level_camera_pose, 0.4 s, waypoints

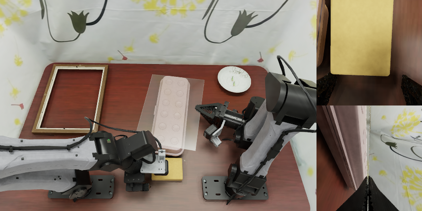R 146 658 372, -89 10 44, -10 -99 2, 2. L -31 714 167, 39 92 -1, -2 -1 -100, 94. Camera 732, 0 86 50, 100 -1 0
R537664343411510544490401502002 L492679292539592499498499400094

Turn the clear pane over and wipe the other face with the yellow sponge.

R537664343411510544490400502000 L496677290541591501504500400094
